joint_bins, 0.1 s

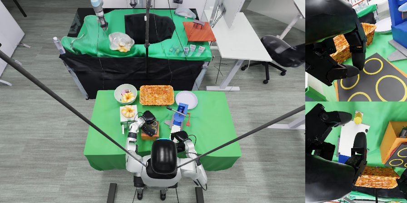R joints 10 -33 9 -37 -48 7 33, 207 -103 135, -6 25 -97, 84 54 8, 27, tips -3 70 125, 2 104 125, -40 49 63. L joints -36 16 -2 21 71 -38 -28, 344 74 131, 1 0 -100, -50 87 0, 0, tips -12 -85 118, -9 -94 118, -51 -47 58. Camera -164 47 1265, 53 1 -85, 3 -100 1

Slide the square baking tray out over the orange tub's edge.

128 128 128 128 128 128 128 86 128 128 128 128 128 128 128 128 128 128 128 128 128 128 128 128 0 128 128 128 128 128 128 128 128 128
